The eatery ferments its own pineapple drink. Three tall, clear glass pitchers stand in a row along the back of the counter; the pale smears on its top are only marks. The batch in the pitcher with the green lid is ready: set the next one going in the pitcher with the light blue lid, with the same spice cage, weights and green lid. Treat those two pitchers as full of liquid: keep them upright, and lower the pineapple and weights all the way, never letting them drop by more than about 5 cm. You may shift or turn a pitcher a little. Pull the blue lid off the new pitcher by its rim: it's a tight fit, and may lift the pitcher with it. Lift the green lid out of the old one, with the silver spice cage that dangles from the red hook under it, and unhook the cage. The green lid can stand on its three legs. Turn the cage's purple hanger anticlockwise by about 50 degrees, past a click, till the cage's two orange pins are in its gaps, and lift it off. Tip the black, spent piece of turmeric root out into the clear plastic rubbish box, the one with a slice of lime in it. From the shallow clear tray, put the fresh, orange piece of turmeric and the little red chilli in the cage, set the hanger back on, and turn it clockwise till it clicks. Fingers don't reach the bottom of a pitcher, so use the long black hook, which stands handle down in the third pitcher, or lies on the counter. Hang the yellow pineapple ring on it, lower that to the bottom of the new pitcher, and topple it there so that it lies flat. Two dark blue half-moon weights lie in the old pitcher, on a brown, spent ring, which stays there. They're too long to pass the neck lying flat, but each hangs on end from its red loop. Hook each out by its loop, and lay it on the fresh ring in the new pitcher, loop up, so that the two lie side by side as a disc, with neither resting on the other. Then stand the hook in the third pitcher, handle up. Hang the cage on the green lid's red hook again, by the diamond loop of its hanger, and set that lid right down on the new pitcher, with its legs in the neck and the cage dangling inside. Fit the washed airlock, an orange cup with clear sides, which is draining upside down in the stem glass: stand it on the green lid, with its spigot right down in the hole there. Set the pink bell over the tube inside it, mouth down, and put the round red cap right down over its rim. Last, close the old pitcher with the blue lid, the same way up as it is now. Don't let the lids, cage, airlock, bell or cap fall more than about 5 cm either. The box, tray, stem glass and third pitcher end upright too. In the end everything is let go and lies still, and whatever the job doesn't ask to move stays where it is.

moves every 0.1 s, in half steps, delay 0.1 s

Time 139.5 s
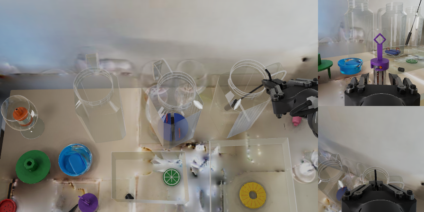C566 R555662332472570565591499540004e597559208 L461731278548517586588499452049e366655185

R496378485511494493497 L504400497508502497500
R499372488513496493497 L515394510516504498500
R496366479515496494497 L523394525531506496500e498488496
R495364473515494494497 L528398534541508495500e516524466
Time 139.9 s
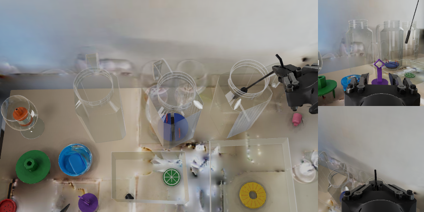C566 R554642328472569567590493544004e591559192 L462714279550509586586503450049e361646191

R494360469515494492497 L525406541545508495500
R496360469515494492497e431510421 L527408546545510497500
R488374462512492497497e436512430 L531412546542512499500
R491394457510492501497 L537414545542516501500
